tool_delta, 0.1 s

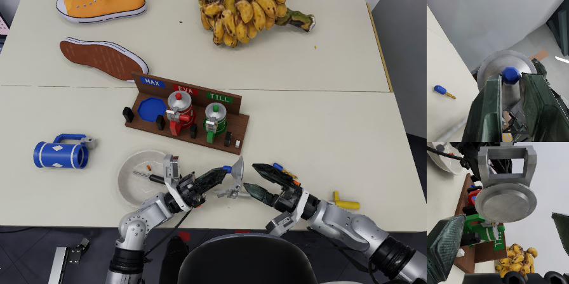R 81 544 153, -87 0 49, 13 -97 22, 81. L 21 545 167, 85 -27 46, 2 -84 -54, 15. Camera 678, 0 92 39, 100 0 0

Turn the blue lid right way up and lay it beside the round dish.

R499500491500500500501 L501500500500501500485
